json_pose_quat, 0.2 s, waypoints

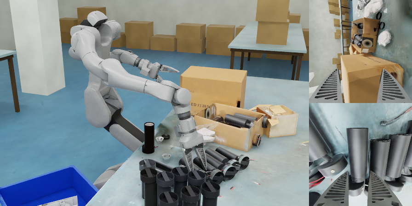R 677 -405 49, 31 -10 -94, 66 74 14, 56. L 359 266 238, 93 1 -37, -37 3 -93, 119. Camera 950 -1733 850, -32 88 -34, 94 34 0
{"right": {"position": [0.677, -0.405, 0.049], "rotation": [0.166, 0.359, 0.919, 0.009], "gripper": 0.056}, "left": {"position": [0.359, 0.266, 0.238], "rotation": [0.403, -0.579, 0.594, -0.387], "gripper": 0.119}}

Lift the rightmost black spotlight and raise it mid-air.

{"right": {"position": [0.674, -0.404, 0.041], "rotation": [0.161, 0.356, 0.920, 0.007]}, "left": {"rotation": [0.403, -0.579, 0.593, -0.388]}}
